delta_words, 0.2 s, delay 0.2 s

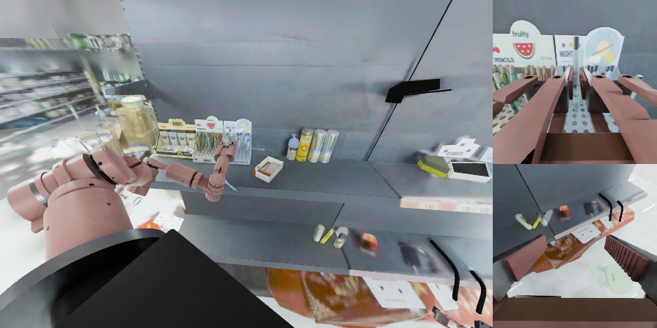R 684 745 156, 39 69 61, 83 3 -56, 81. L -84 396 786, 6 0 100, 100 0 -6, 9. Base. Head 34 34. Camera 529, 0 58 82, 100 0 0

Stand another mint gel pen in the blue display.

R right 0 L left 3 down 10 away 7 tipaway 0 close 3 E500500
